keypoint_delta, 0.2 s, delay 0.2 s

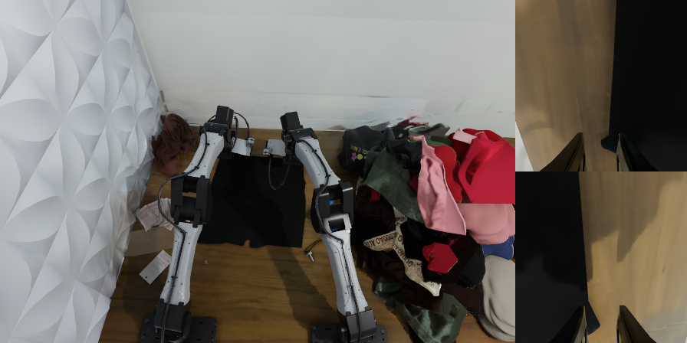R 136 896 692, 6 89 45, 11 -45 88, 22. L -105 897 721, 5 89 46, -12 46 -88, 23. Camera 932, 1 82 57, 100 -1 0

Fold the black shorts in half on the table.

R501503503499497507498500498 L502498503502494513500496504
